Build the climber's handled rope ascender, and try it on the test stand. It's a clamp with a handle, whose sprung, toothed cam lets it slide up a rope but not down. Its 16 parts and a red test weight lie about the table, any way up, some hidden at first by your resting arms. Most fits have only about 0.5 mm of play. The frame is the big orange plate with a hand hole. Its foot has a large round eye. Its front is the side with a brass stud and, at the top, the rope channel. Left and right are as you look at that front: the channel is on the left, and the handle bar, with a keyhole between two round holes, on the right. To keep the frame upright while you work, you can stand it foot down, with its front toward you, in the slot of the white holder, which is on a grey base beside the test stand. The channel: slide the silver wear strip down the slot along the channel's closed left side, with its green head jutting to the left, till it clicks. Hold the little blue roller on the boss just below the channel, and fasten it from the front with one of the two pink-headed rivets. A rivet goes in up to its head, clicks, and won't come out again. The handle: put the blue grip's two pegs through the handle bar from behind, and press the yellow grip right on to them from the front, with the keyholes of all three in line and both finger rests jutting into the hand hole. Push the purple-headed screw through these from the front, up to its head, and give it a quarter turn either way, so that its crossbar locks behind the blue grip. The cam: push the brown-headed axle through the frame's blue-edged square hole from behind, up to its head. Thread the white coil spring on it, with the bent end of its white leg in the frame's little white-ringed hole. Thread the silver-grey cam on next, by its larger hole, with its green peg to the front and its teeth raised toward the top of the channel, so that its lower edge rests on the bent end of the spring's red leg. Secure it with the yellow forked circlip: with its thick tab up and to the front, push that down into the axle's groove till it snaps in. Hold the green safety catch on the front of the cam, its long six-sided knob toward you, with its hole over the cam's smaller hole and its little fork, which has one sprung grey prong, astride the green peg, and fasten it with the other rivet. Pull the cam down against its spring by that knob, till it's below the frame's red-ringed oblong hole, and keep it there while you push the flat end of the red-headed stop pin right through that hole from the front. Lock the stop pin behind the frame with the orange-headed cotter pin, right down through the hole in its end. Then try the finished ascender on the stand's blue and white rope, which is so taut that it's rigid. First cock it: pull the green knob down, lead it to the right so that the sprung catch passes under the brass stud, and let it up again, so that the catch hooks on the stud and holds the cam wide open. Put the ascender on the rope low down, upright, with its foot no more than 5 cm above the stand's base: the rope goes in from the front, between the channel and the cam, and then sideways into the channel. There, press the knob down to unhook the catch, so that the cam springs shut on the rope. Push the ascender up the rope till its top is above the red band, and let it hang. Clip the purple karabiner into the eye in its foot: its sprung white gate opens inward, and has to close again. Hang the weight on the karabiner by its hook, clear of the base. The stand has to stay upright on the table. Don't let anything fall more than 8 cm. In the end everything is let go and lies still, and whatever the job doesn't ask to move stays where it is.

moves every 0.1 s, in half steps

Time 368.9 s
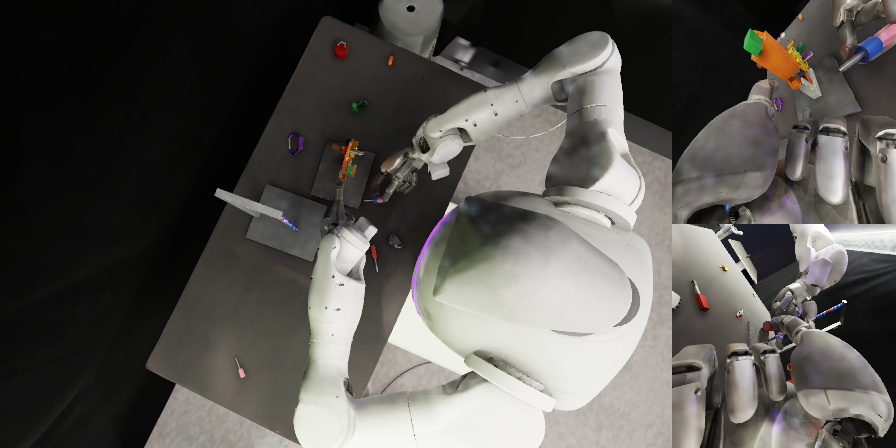C584 R535740294458495409529405492011e634684354 L505735297531533589488594470058e499674184

R505512523480522485491
R505512523478522485491
R507512521478524483491
R507510521480524483491
R505510523480522483491
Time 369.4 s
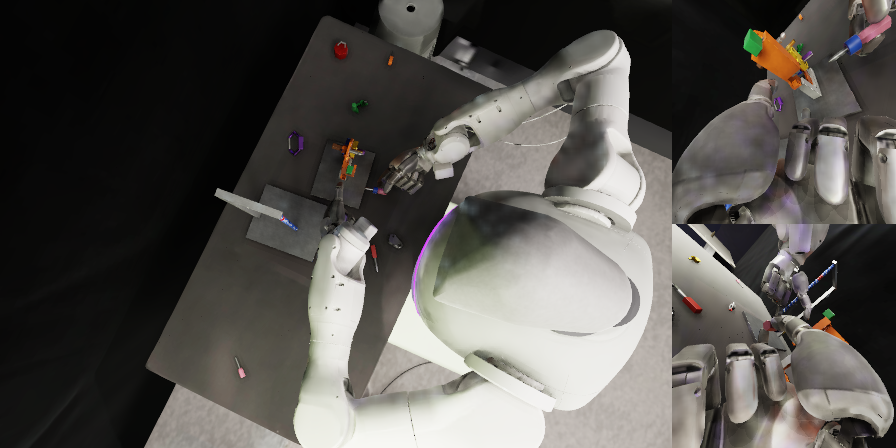C584 R536743300436485425513401509011e638682353 L505735297531533589488594470058e499674184

R505510521480520485491
R502506512487512492491
R493504507497506496491
R487502508
R485500508498502500491
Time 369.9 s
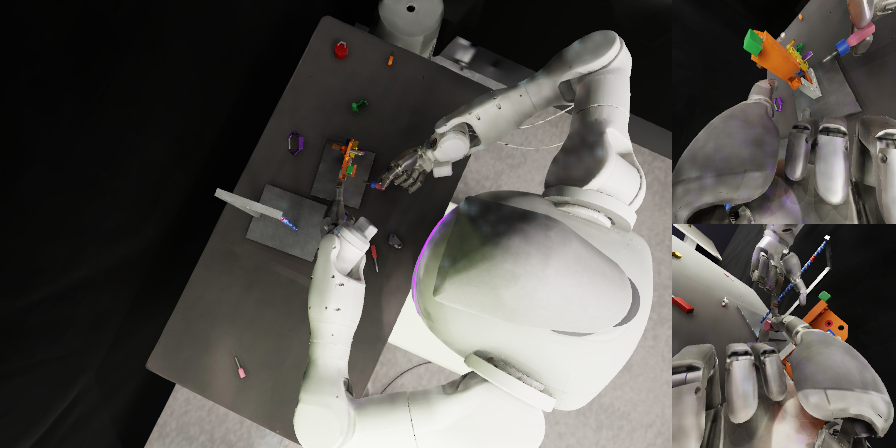C584 R535744303429483432508402516011e638682353 L505735297531533589488594470058e499674184

R487500506496502499491
R489500505
R491500505498502498491
R492500503
R490500503
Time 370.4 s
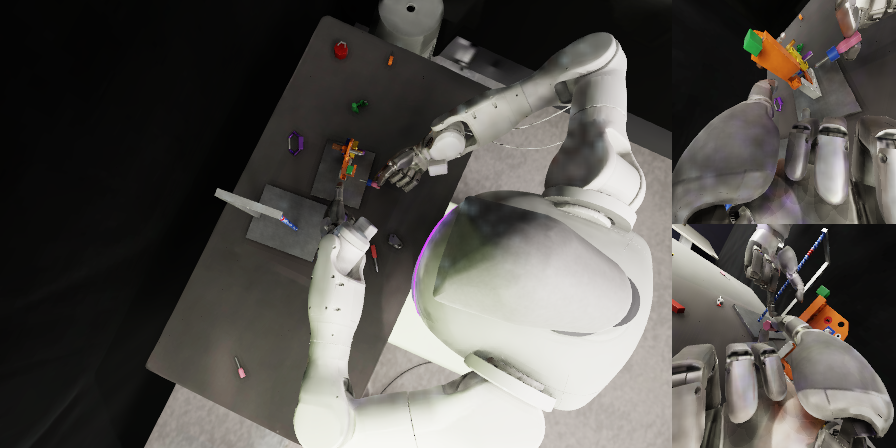C584 R532744304428482433507402518011e637684353 L505735297531533589488594470058e499674184

R490500503
R492500503
R494500503
R494500503
R494500503
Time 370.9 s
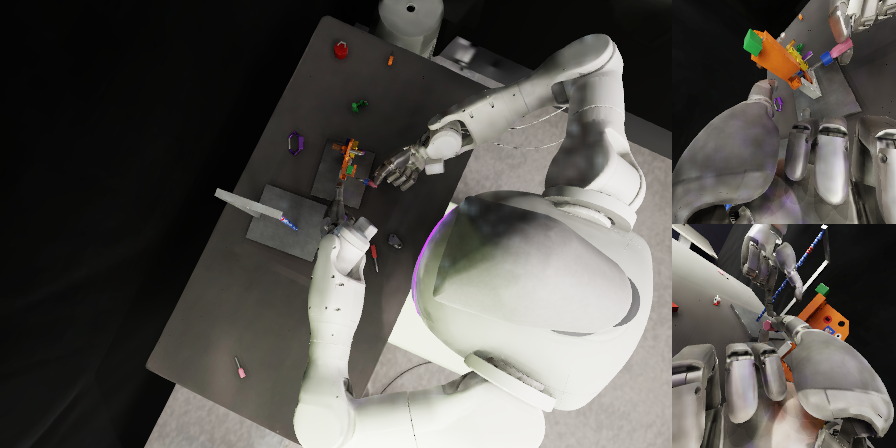C584 R530744305428482433507402518011e636685353 L505735297531533589488594470058e499674184

R494500503
R492500503
R492500501
R494500501
R494500503
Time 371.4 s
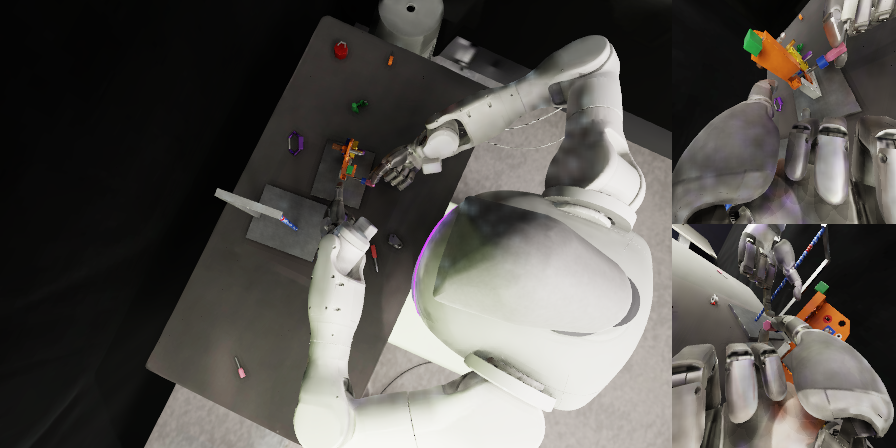C584 R528744306428482433507402518011e635686353 L505735297531533589488594470058e499674184

R494500503
R494500503
R496502501
hold
hold
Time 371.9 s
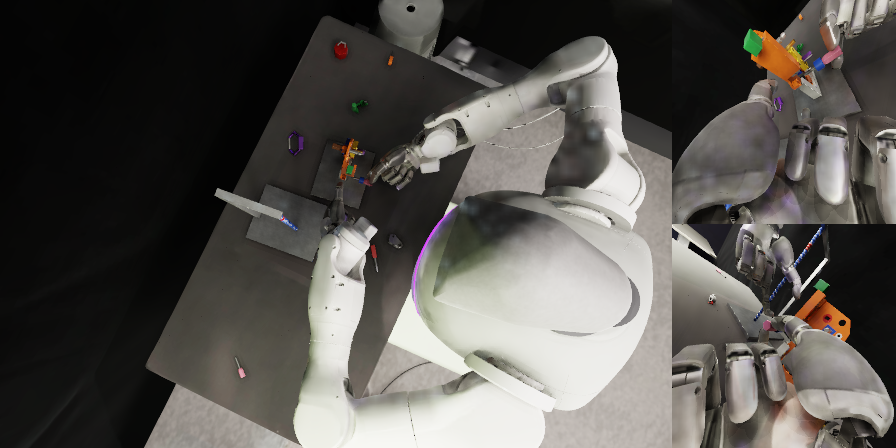C584 R527744306428482433507402518011e634687353 L505735297531533589488594470058e499674184

hold
R496500499
R494500499500498500491
R494500501
R496498499
R494498499498498500491
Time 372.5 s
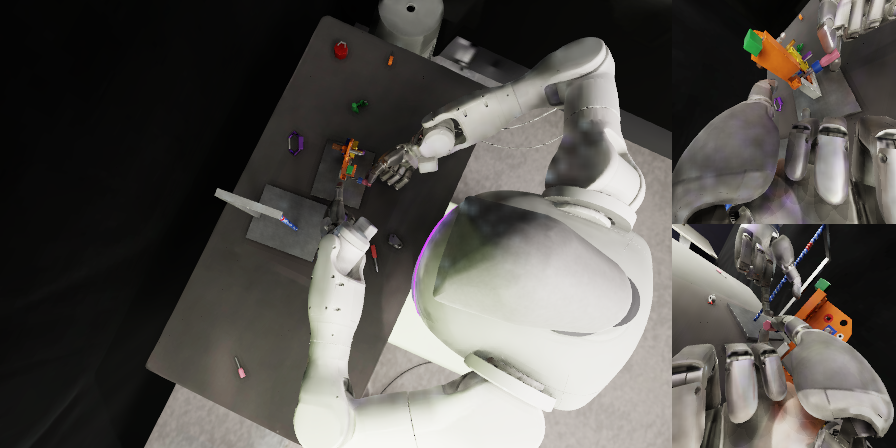C584 R526744306429482432507402518011e634687353 L505735297531533589488594470058e499674184

R492500499
R492498499498498500491
R496498499
hold
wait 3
R498498500503500496491
